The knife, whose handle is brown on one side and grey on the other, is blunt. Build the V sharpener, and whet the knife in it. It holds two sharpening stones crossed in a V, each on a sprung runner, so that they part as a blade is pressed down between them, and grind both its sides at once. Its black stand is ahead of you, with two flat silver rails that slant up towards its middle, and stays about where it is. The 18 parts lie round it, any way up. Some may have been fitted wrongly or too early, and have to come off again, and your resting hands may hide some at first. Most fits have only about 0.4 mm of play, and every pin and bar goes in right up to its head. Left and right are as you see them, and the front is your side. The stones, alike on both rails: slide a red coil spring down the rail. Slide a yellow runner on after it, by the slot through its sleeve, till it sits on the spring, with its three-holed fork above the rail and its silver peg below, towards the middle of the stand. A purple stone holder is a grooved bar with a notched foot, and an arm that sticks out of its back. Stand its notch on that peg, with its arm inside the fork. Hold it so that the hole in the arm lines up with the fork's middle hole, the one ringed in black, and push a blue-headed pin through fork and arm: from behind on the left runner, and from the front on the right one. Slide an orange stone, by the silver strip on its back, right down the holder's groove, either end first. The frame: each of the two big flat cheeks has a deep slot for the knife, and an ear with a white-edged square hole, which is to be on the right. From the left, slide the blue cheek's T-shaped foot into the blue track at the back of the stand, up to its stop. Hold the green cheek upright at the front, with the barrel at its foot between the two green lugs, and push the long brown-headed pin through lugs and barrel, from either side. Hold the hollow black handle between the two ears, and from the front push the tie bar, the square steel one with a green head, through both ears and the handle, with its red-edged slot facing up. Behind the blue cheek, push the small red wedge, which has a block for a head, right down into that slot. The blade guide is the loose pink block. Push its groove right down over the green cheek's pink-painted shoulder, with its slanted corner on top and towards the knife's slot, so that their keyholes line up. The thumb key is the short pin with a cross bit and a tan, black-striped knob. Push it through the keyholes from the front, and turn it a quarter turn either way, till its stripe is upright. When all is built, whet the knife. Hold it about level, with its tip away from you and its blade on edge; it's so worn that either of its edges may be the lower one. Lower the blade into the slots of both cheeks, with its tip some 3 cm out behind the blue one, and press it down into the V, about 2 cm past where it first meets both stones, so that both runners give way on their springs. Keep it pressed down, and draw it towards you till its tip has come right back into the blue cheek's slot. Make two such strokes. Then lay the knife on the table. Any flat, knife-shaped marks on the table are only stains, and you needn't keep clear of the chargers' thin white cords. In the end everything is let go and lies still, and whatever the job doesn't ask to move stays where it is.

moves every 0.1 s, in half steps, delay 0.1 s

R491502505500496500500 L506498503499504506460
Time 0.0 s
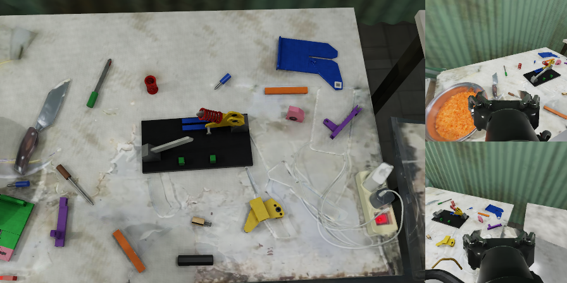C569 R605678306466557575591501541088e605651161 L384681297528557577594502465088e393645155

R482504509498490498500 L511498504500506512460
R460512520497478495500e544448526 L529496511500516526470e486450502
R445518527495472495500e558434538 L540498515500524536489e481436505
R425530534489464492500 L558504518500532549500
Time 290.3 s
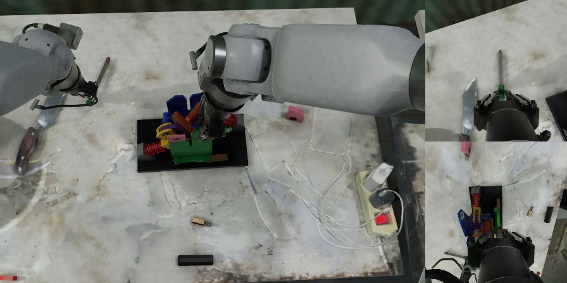C569 R496713336473596502501502400022e574584295 L428745375505597523596502470016e415604298

R521422495502500502519 L522414479504496487490e484426463
R524410490501500504505 L530398469506494479490
R534432445504500515500 L546394455505492470490
R538462405506500525500e621488411 L556398447506490466490
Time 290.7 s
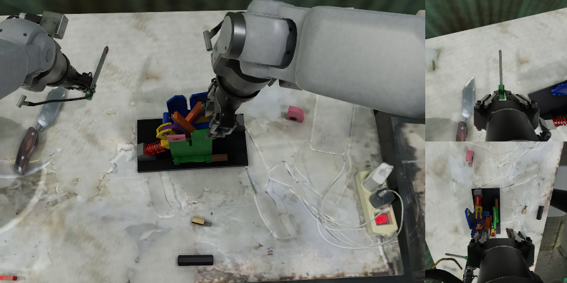C569 R500698334470595503500504400044e583577286 L433728371516595526596491474016e409591290

R540508371501500529500e633524413 L568408436506492463490
R533536366502498527500 L573414431505492460490
R529560367502498527500 L578426426503490458490e437476418
R522568370502498527500 L580434426503490456490e435492420
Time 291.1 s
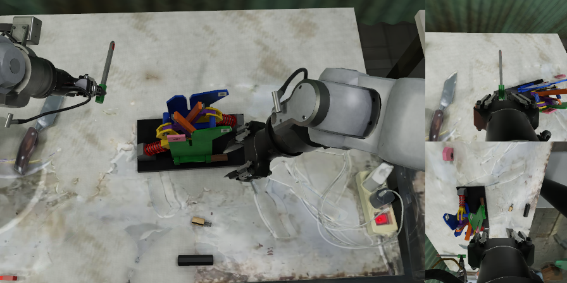C569 R507699312452587507499508400044e608583269 L445709359538587532592467480016e396582274

R515580375500500526500e596606437 L579446420501492456490
R508586380500500526500e583614439 L581450418500492453490
R499596388498500524500 L584460415498494453490
R493604397498500522500 L584466415496494453490
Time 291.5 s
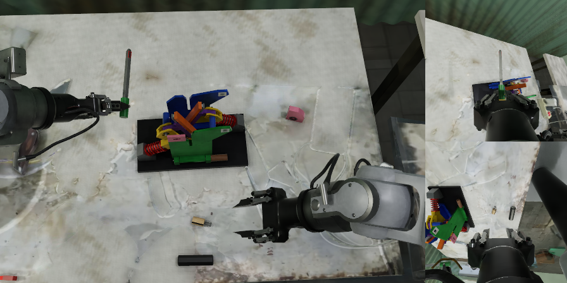C569 R510716290436576510498512401044e625603258 L461698345561570537578439485016e383585259

R481604424497502518500 L584476413494496452490e430580447
R470600448496502511500e473576587 L584480413494498452490e435592454
R461582479 L588488414495498448490
R456564495 L588496414493500448490
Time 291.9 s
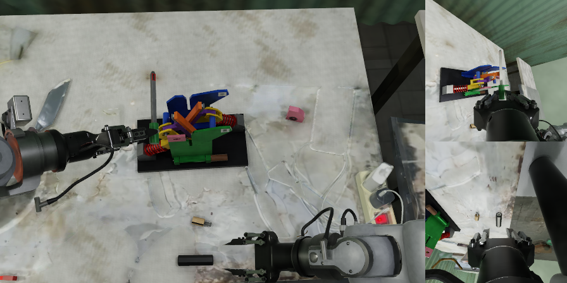C569 R504735278428568510497512401044e624617268 L477693329580546538553416489016e371599251

R463540504 L584516411488502451490
R477528502 L582526414488502453490
R491514503 L572540421489504458490e514592573
R500506502 L563550428488506461490e524602575
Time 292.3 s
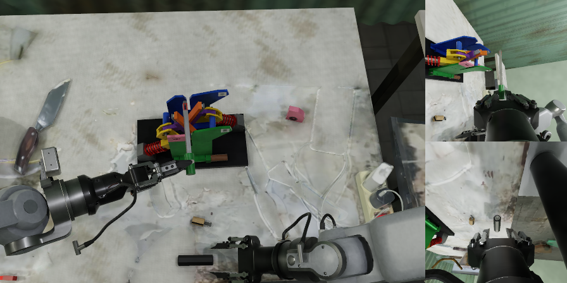C569 R497742277427568509497511401044e617624280 L494694313592517536521402493016e370613258

R504504503 L545554451491504472490
R504504503 L535552463494504479490
R502504502 L520538479496504487490
R502504502 L512530488497502493490
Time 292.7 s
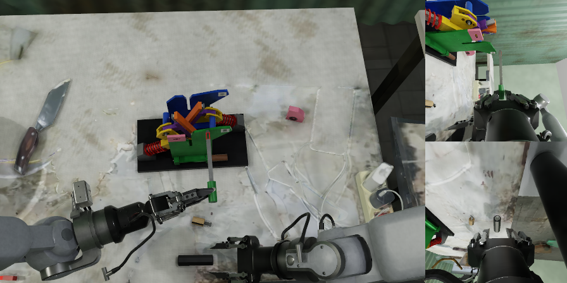C569 R497742277427568509497511401044e617625280 L502703304595500532501400498016e375629271

R502504502 L507512497
R502504502 L505504497
R502502502
hold
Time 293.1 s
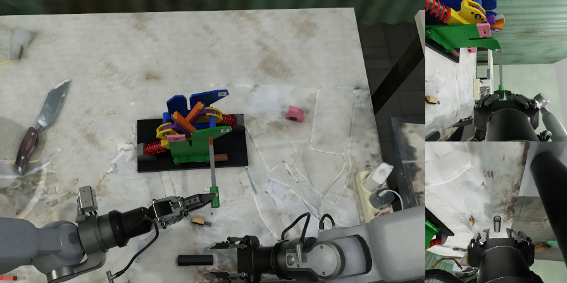C569 R497742277427568510497511401044e617625280 L503706303595499532500400498016e377633273

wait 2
R494508501
R485516504496500497500
R473528502494500497500
R465532504494500497500
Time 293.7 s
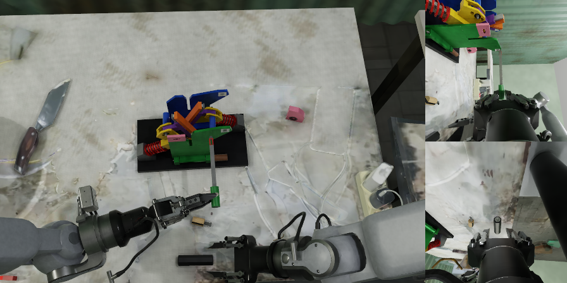C569 R495744278428569509497509400044e614626283 L503705303595499532499400498016e377633273

R469532503
R475528506
R486520502
R490514500
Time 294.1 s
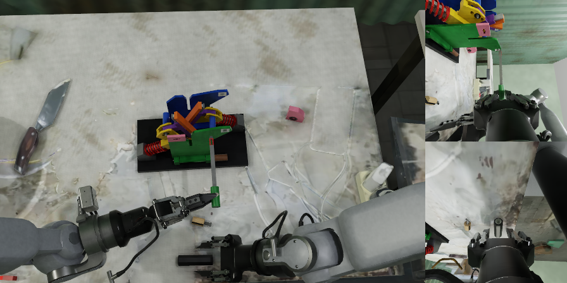C569 R489750278429570507497507400044e608632290 L503705303595499532499400498016e377633273

R496506501500500500460
R500502500500500500460
R500502500500500500468
R500500500500500500479
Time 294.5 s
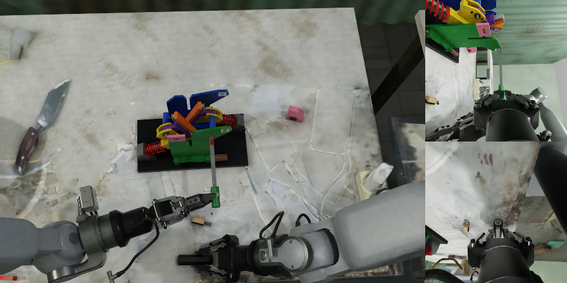C569 R489751278429570507497507400022e606633291 L503705303595499532499400498016e377633273

R500500500500500500479
R500500500500500500479
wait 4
R500488500
R500474500
R498446498
R498428498
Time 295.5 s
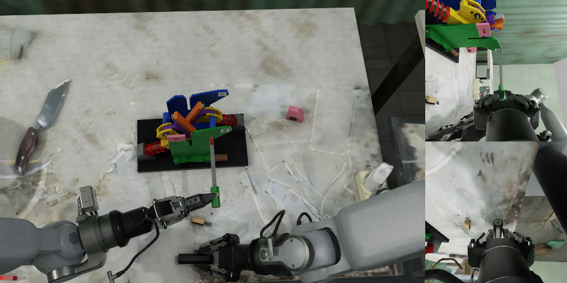C569 R489748279429570508497507400022e608630289 L503705303595499532499400498016e377633273

R519404495495504503490
R540392491491510505490
R555388499484516509490e609456336
R560386506480522513490e611492290
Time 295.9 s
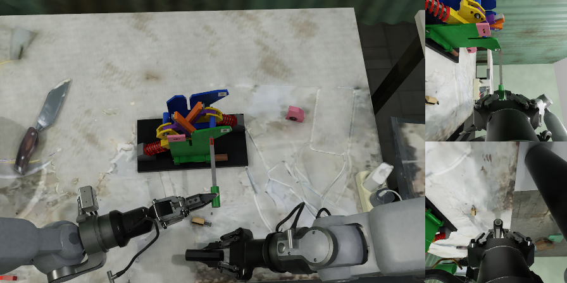C569 R495729278429570507492502400022e620620273 L503705303595499532499400498016e377633273

R560390529477530514490
R553390535477530518490
R548398553478532521490
R544402564476536522490
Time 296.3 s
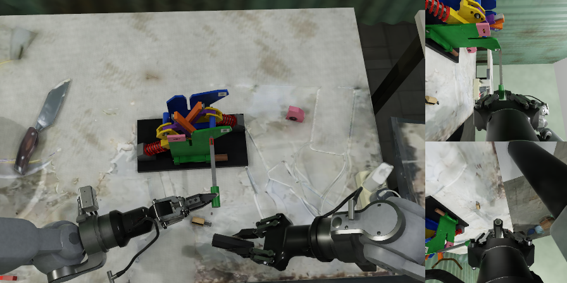C569 R507708282423564509473481406022e636627232 L503705303595499532499400498016e377633273

R542412576476538522490
R537420581478540525490e494522454
R532430585479540527490e498496477
R530442586478542525490
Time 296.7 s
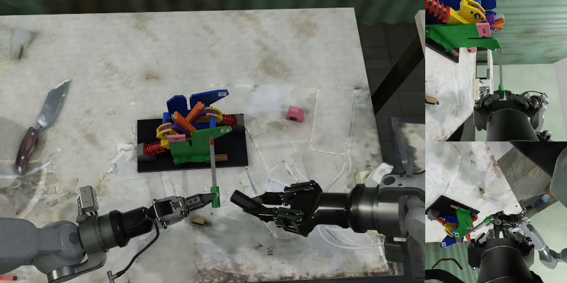C569 R514689296417552520455458421022e636638215 L503705303595499532499400498016e377633273

R523452593479544527490
R514456596481544529490
R505470600481544529490e506466538
R497480601483544528490e508452560
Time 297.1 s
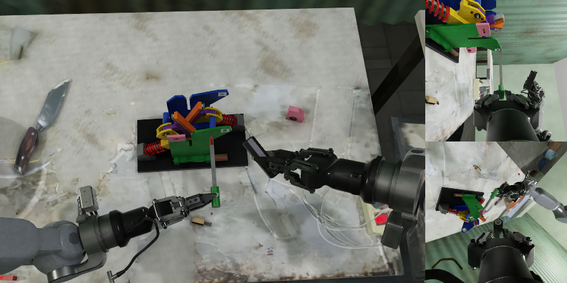C569 R516678315417538541444436447022e636636217 L503705303595499532499400498016e377633273

R485502599483544526490
R475514599485542526490
R460538593488538522490
R450554589488534520490
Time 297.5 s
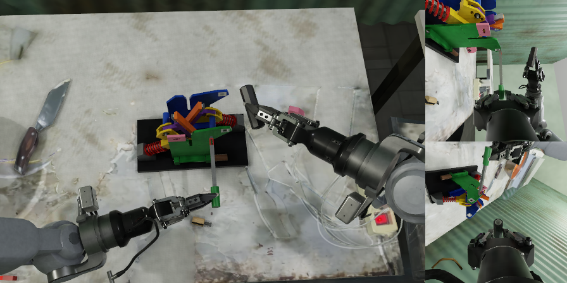C569 R512676338427527563446421472022e635626236 L503705303595499532499400498016e377633273

R448574564489524514490
R453582547494516509490e451538621
R476582520497508504490e470556566
R494578501
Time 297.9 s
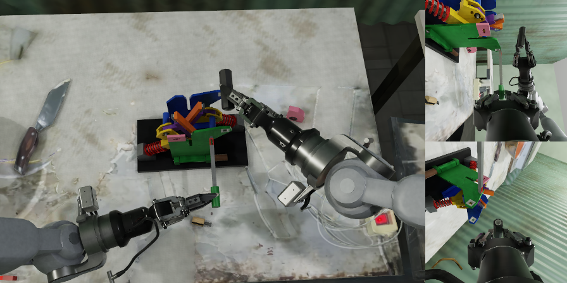C569 R502689351436523573451414484022e627624265 L503705303595499532499400498016e377633273

R503554496
R501536496
R502516500e503522494
R500506500e506518491
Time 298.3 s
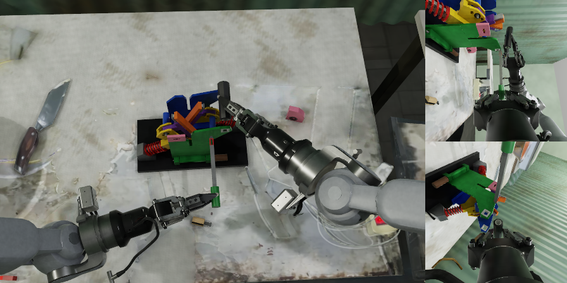C569 R502699351436524573451414485022e625630269 L503705303595499532499400498016e377633273

hold
hold
hold
hold
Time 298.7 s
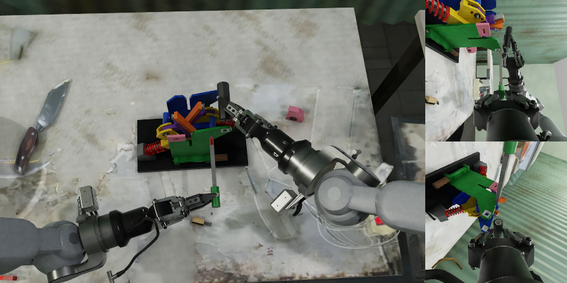C569 R502699351436524573451414485022e625632268 L503705303595499532499400498016e377633273

R500510500
R500516500500496500490
R498518500
R498520502498496500490
R496512499e503518494
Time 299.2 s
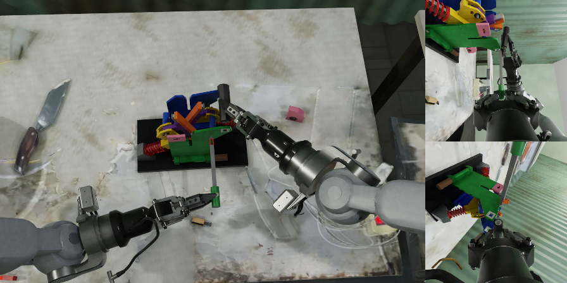C569 R502702351435524572451414484022e625633269 L503705303595499532499400498016e377633273

R500504502e506518489
R503504496
R500506488
R502510490496500499490
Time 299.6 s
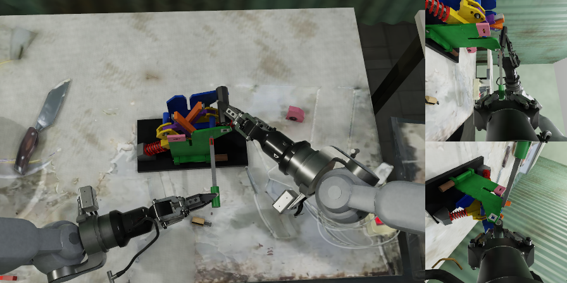C569 R502704350434524571451414484022e625635268 L503705303595499532499400498016e377633273

R499512494492500499490
R500512498490500500490e504510490
R498508500490500500490e504512490
R500508502492500501490
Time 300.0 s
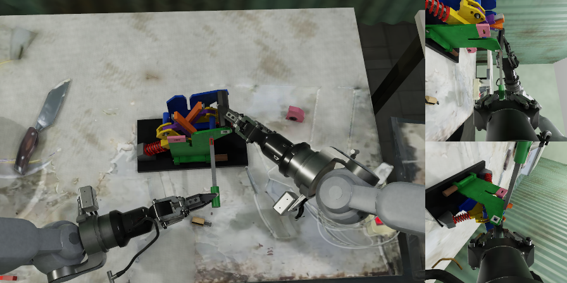C569 R502706349434529570451414489022e626636267 L503705303595499532499400498016e377633273

R498504502494500499490
R500506502494500499490
R500502502
R500500502496500499490
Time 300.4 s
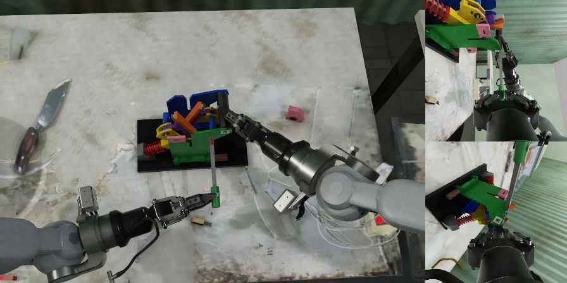C569 R502708349434533568450414493022e626636266 L503705303595499532499400498016e377633273

R500502502494500499490
R497500504494500501490
R498502502494500501490
R499502504
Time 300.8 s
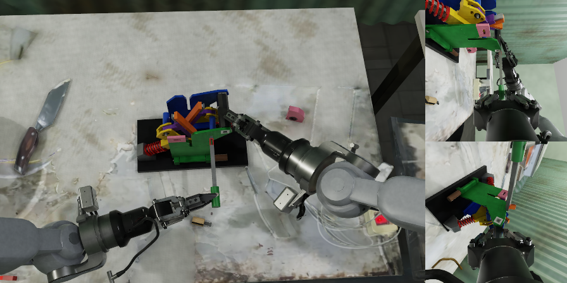C569 R502709349435536567450413497022e626636266 L503705303595499532499400498016e377633273

R499500504496500499490
hold
R498496502e501506496
Re501508496
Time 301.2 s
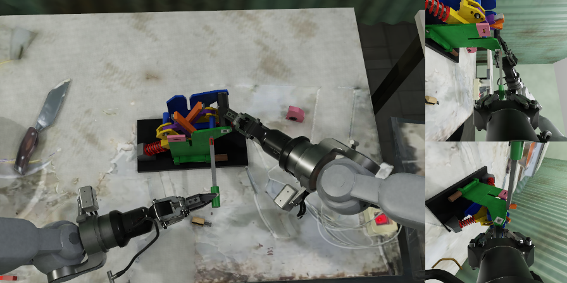C569 R502709349435537566450414499022e626636266 L503705303595499532499400498016e377633273

hold
hold
hold
L508502501
L516504501
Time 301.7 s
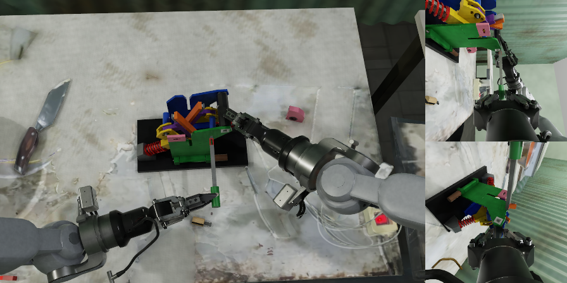C569 R502709349435537566450414499022e626637266 L504705303595499532499400498016e377634274

L528510503
L535514506500500498490
L529512511
L516508513
